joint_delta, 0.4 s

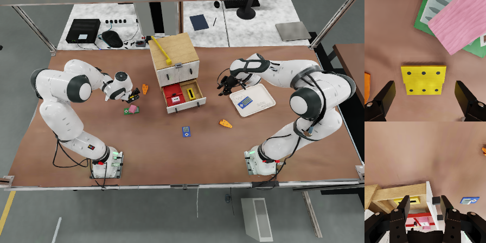R joints 35 -3 -12 -143 47 141 72, 423 -259 160, -4 50 -86, -100 -7 0, 54. L joints -26 13 10 -148 31 166 103, 455 403 36, 18 12 -98, -53 85 1, 88. Camera -274 -8 1192, 41 1 -91, -1 -100 -2

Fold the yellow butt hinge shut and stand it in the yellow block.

R500500500500500500500501 L493529512507519529480499
